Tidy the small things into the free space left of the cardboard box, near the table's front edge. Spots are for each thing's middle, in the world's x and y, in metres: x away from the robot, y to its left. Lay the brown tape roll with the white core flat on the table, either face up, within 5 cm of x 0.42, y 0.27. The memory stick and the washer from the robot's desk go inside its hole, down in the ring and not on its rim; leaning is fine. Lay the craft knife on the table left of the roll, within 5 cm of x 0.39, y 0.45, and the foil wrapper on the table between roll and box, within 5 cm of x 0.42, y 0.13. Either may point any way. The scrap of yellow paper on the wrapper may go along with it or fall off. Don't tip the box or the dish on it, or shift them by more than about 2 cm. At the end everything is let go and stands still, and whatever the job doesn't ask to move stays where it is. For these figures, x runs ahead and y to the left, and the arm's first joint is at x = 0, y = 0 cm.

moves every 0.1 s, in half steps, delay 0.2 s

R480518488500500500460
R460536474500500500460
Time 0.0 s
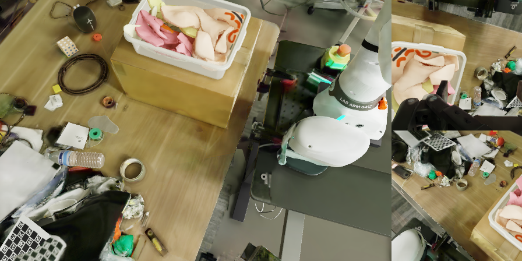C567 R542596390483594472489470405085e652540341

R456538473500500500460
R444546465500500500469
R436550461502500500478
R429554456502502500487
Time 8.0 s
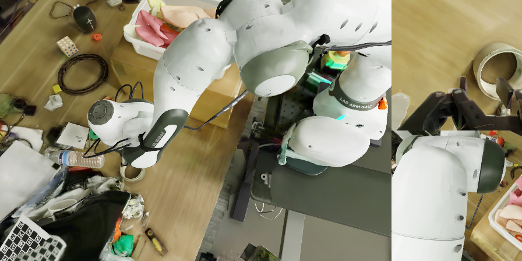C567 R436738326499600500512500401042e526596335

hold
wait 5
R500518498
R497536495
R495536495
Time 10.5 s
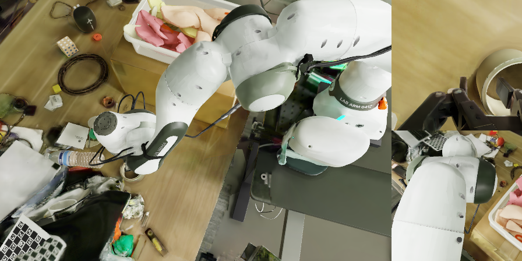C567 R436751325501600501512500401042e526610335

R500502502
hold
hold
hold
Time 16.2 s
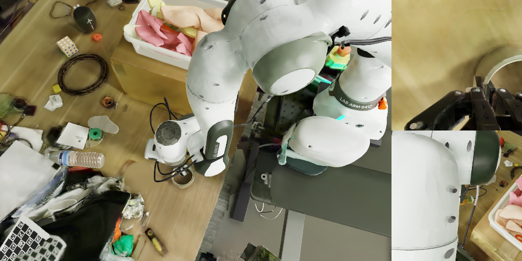C567 R478751317500600500561500421007e529588331

R504496501
R504496501
R504496501
R504496501
R504496501
R502496500
R500496500
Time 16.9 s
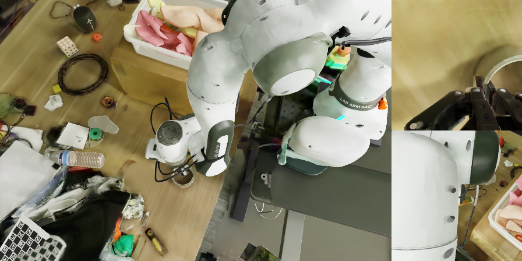C567 R478751317500600500561500421007e529588331

R498496500
R498496500
hold
hold
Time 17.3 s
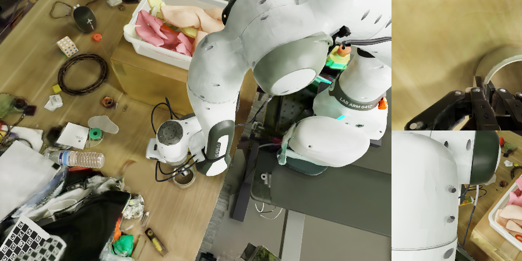C567 R479751318500600500560500420007e529588331

hold
hold
hold
R500500500500500498540
R500500500500500498540
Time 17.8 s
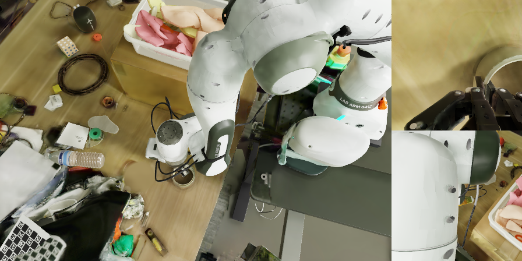C567 R478751317500600500560500420007e529587331

R500500500500500498539
R502502500500500498530
R502502500500500498521
R500502500500500500513
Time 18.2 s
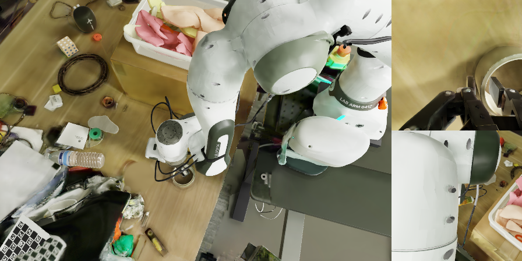C567 R478751318500600500560500420033e529587331

R500502500500500500505
hold
hold
hold
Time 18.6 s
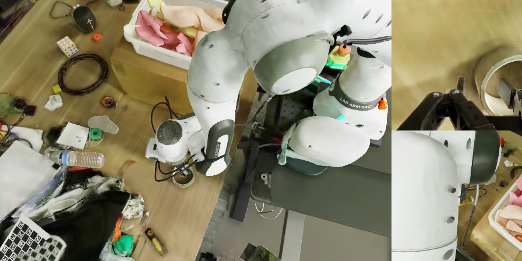C567 R478750318500600500560500420047e530586331

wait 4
R498476498
R498448498
R493436474500490500500
R491430449500482500500
R496442446500480500500
R499462443502468500500
R498480447502456500500
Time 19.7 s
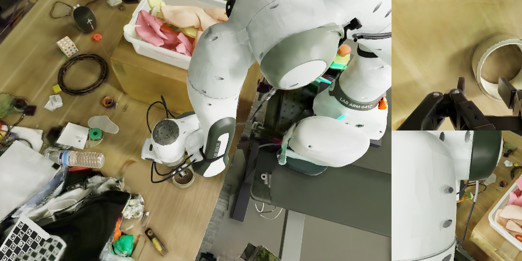C567 R475743312500600500563500422047e531582330

R494492446502448500500
R486500444502444500500
R478502443502442502500
R475506440502442502500
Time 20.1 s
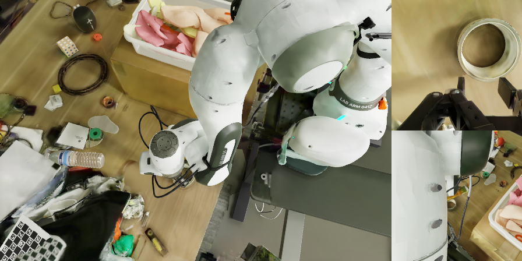C567 R476740303500600500578500437047e533580326

R473512438502442502500
R473518436502442502500
R471522436499440504500
R469522435499440504500
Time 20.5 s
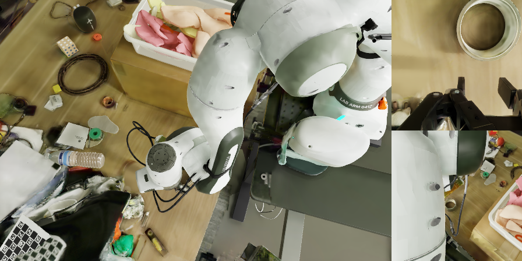C567 R474738294499600501592501460047e533581325

R469522435499440504500
R469522435501442504500
R468522435501442504500
R468522435501442504500
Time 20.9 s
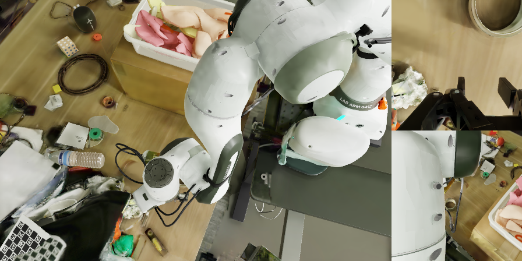C567 R471739284498600500599502487047e532584323

R468522433499442504500
R468522433499442504500
R466522433499442504500
R466522433499442504500
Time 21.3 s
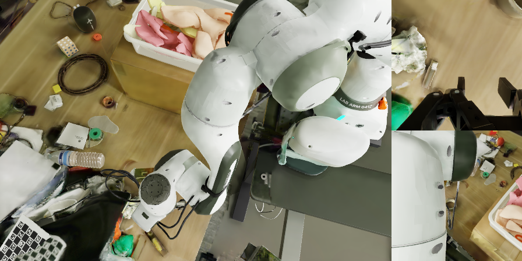C567 R469740274497600499598503518047e531589321

R464522432499442504500
R464522434499444504500
R469522449499458504500
R470522456499470504500
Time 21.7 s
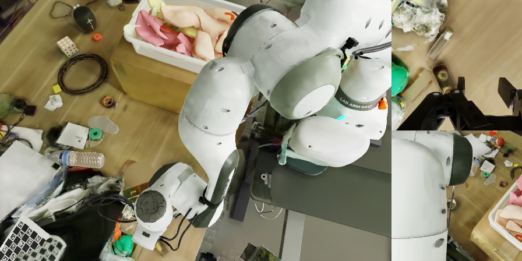C567 R467740265497600499591503541047e531593320

R473520462499478504500
R474520463499484504500
R476518465499486504500
R478518467499488504500
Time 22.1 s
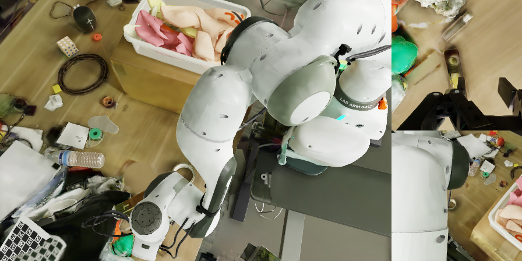C567 R465741259497600498586504551047e531598318

R480516476500490502500
R481516480500492502500
R481514480500494502500
R482514478499494504500
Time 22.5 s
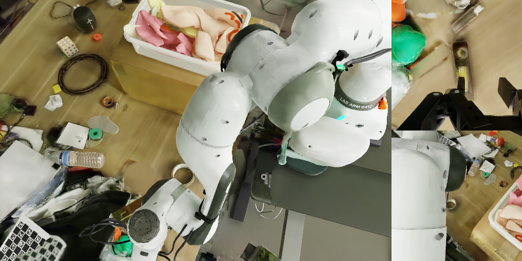C567 R464741256497600498585503553047e531600317

R482514476499494504500
R485516481500494502500
R487516485
R487514492
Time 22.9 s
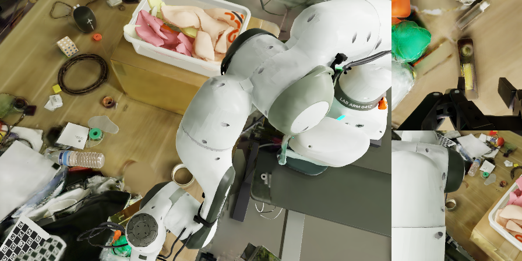C567 R463741254497600499584504553047e531601316

R487514493
R487512493
R489512494
R491512494
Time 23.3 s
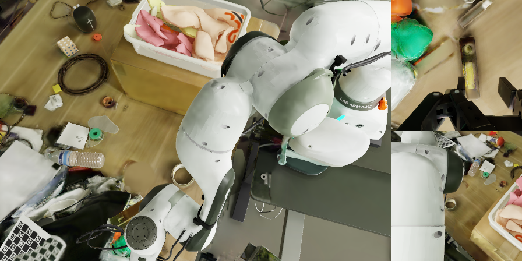C567 R463742253497600499584503554047e531603316

R494510497
R496506497
hold
hold
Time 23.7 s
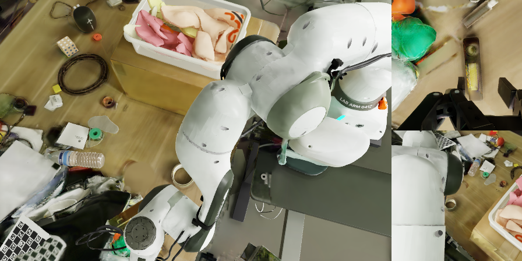C567 R462744253496600498583504555047e531605316

R500496502
R500496502
R502496502
R502498502
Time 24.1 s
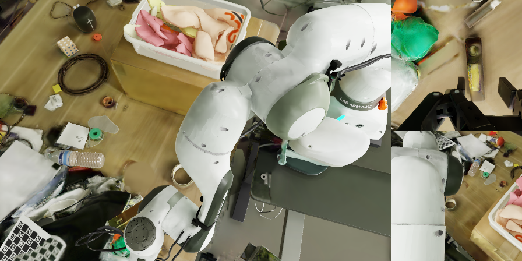C567 R461744252496600498583504556047e531606316

R502498502
R502498502
R502498502
R502498502
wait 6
R500516500500496502500
R500534500498490502500
R500534498498490502500
R497544495498488502500
R491548492495486503500
R486548489495486503500
R486546487495490503500
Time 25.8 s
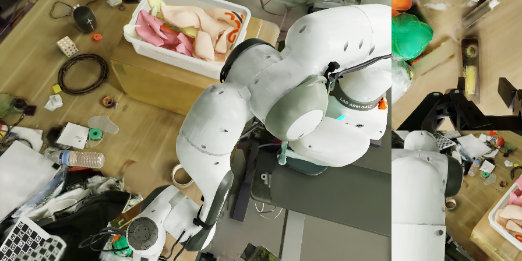C567 R463747254497600499580503560047e531608316

R487542485493494503500
R487538485495496503500
R487534485495496503500
R486532487495498503500
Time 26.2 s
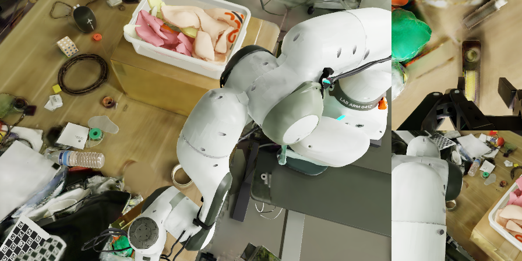C567 R463752254497600499578503562047e531612316

R488532488495498503500
R488528488495498503500
R490522486495498503500
R490518486
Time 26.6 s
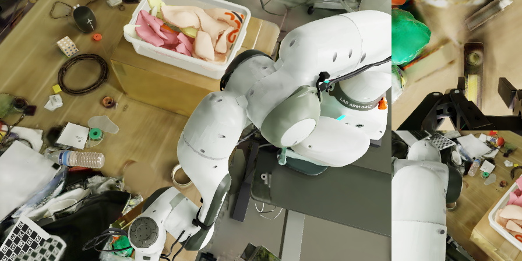C567 R462754254497600498578504562047e532615316

R490514486
R490514486
R492514486
R494512489
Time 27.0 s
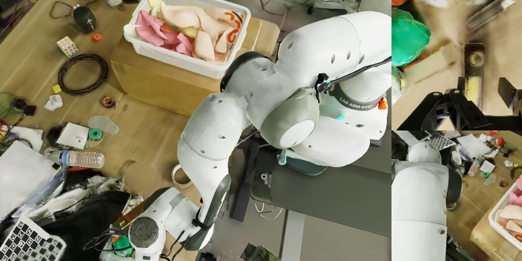C567 R462755253497600498578504563047e532617316

R496510491
R495506493
R497502493
R499498496
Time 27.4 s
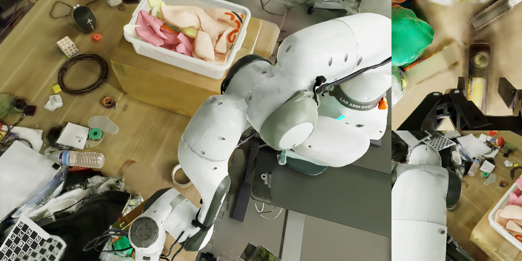C567 R461757252496600497577505563047e532619316

hold
hold
hold
R501498504
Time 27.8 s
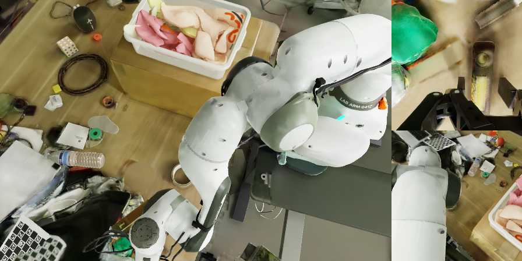C567 R461757252495600496577506563047e533619315

R501498504
R501498504
R501498504
R501498504
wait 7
R504498501500500500460
R504498501500500500460
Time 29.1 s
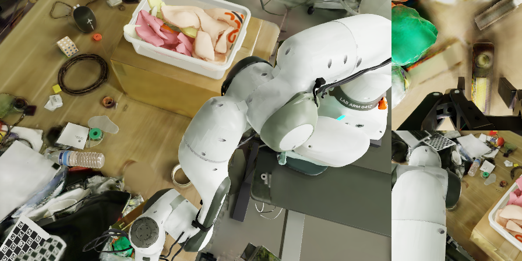C567 R460757252495600496577506563047e533619315

R502500500502500500460
R502500500502500500465
R506476503500500500474
R509454508500500500475
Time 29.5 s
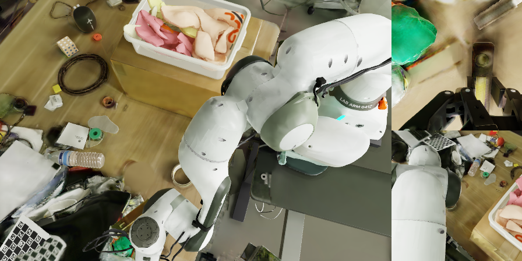C567 R461757252495600496577506563025e532618315

R517448517500516500475
R525448529500534498475
R532462535500548498490
R536474535500554498490
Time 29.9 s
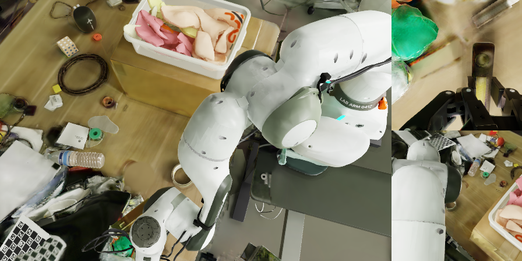C567 R462751254494600496582507557025e532611315

R539482532500556498490
R540486526502558500490
R538488524502558500490
R537490521502558500490
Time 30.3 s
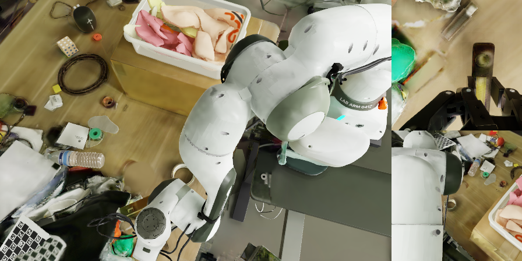C567 R466749259494600498593506536025e532604315

R535492519500558500490
R533492518500558500490
R533496518500558500490
R533496518500558500490
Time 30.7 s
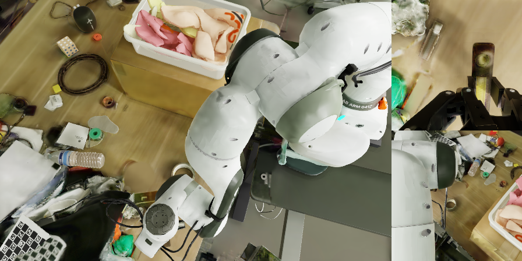C567 R470749263494600500600506508025e534599312

R534500517500558500490
R536502515500556500490
R534514513500542500490
R533520510500526500490
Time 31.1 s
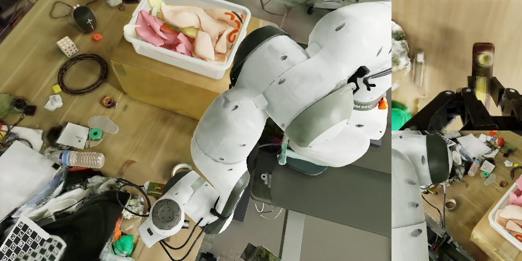C567 R473749268494600502597506479025e535596310

R528524505500516500490
R524524502498510500490
R519522497498508500490
R514524492
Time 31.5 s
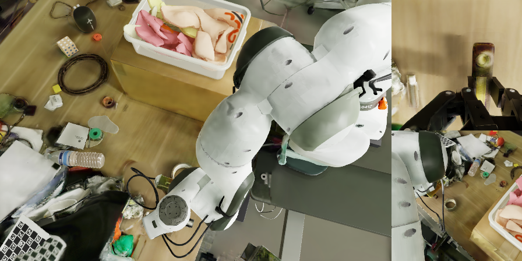C567 R477751271494600503595506468025e536595308

R508528487
R507532483
R506536481
R504534480
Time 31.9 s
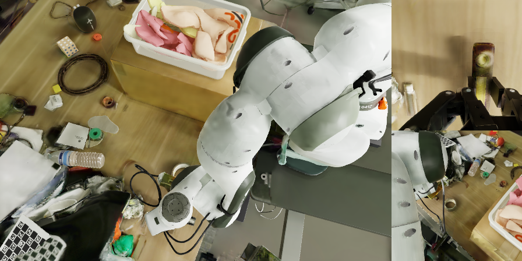C567 R478752273495600503594506467025e536595308

R500530480
R496524477
R494522477
R494520477
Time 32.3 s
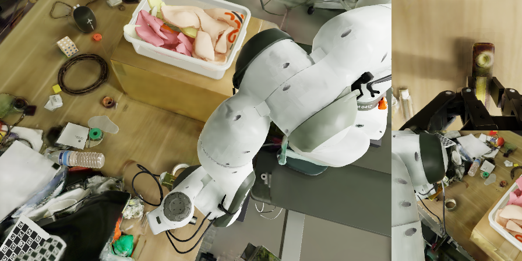C567 R479754273495600503594506467025e536596308

R496522477
R498520479
R499516484
R498508489
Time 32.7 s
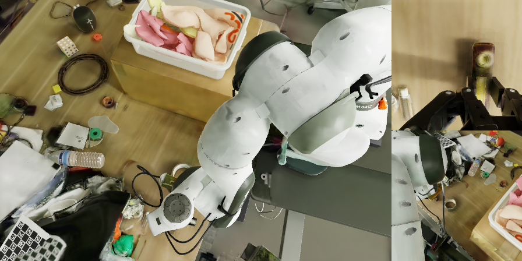C567 R479756271495600503594506466025e536598307

R497502495
R498496500
hold
R504498503
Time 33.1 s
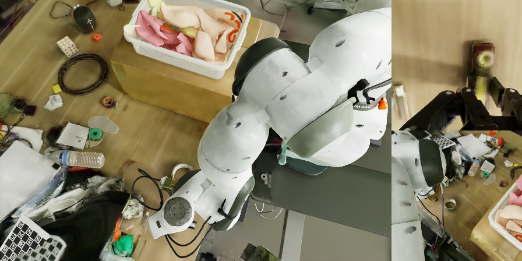C567 R478757270494600502594506466025e536600307

R503498505
R503498505
R503498505
R503498505
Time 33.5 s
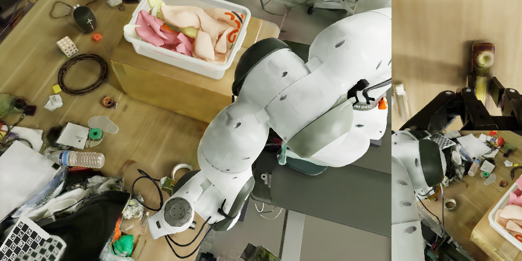C567 R478757270494600502594506466025e536600307

R503498505
R504498503
R504498503
R504498501
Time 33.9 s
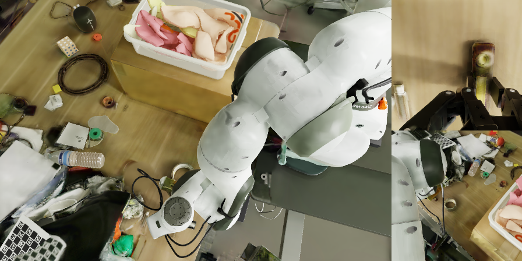C567 R478757270494600502594506466025e536600307

R504498501
R502498500
R502496502
R502496502
R502496502
R502496500502500500514
R502496500502500500514
R502496500500500500514
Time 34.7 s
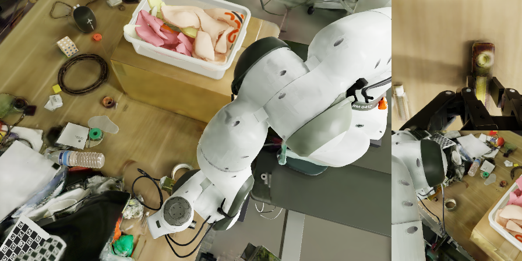C567 R478757270495600502594506466027e536600307

R502496500500500500508
hold
hold
hold
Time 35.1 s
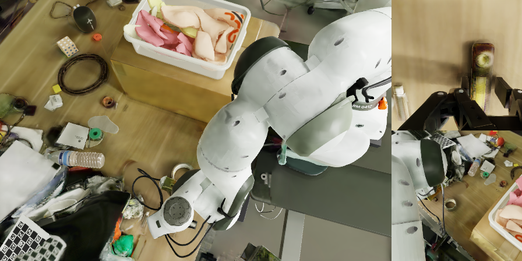C567 R479756270495600502594506466039e536600307

hold
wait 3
R496474499
R496446499
R462420497498498502500
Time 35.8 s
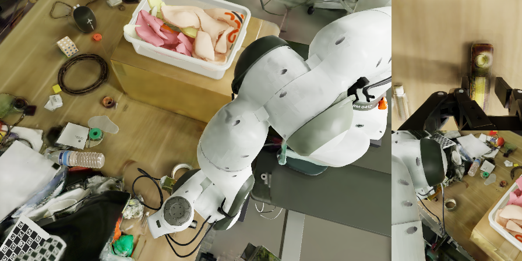C567 R479756270495600502594506466039e536598308

R431406497496498501500
R411428497494498501500
R404458502492498500500
R408488501492498500500
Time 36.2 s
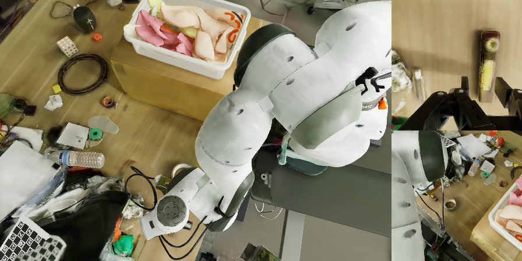C567 R471744269493600501593507465039e536593310

R433510498494496499500
R443522491494496499500
R448528486494496499500
R448528484
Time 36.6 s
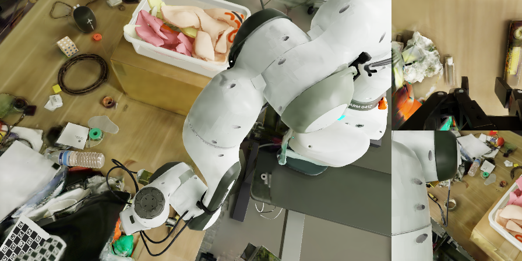C567 R460739270493600499593507465039e533593315

R450526486
R455524489
R465524491
R467522492
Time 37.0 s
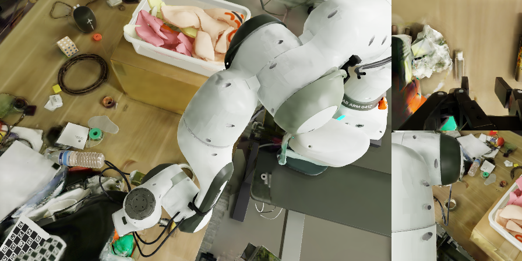C567 R456740269493600499594507466039e532596315

R469522492
R467522492
R465522491
R471520492
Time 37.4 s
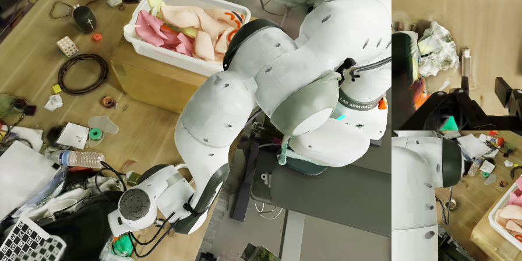C567 R453741269492600499594507466039e532598316

R477520492
R481520492
R485520493
R487518493
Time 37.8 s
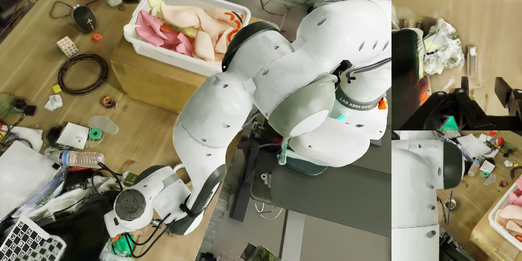C567 R451741269492600499594507466039e532600316

R487518493
R487516495
R489510496
R491504496
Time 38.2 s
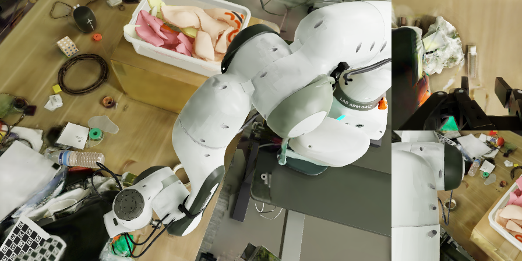C567 R451743269493600497594506466039e531602316

R494500497
R498496498
R502496498
R504498501
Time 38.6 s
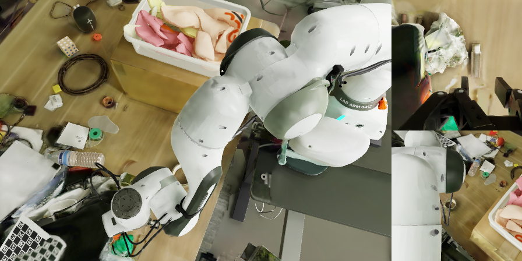C567 R449744268493600497594506466039e531604317

R504498503
R504498503
R504498503
R504498503
R504498503
R504498503
R504498503
R504498503
R504498503
R504498503
R502496502
R500496502
R500496502
R500496502
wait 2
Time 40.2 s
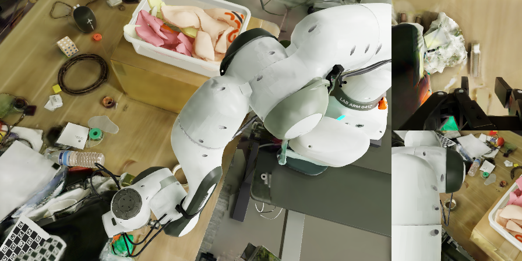C567 R450744268493600497594505466039e531604317

hold
hold
hold
hold
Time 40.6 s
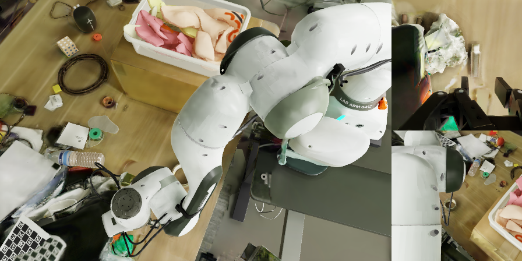C567 R450743268493600497594505466039e531603317

R496520497500500502487
R494538497500500502487
R493538497498500502490
R489548494
R481550490497500506500
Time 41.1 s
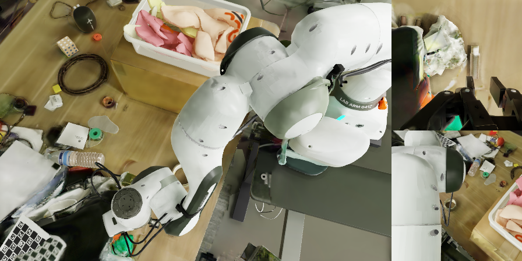C567 R451745269494600498594505466025e531604317

R478550490497500506500
R478548488497500506500
R476544487497500506500
R478540486497500506500
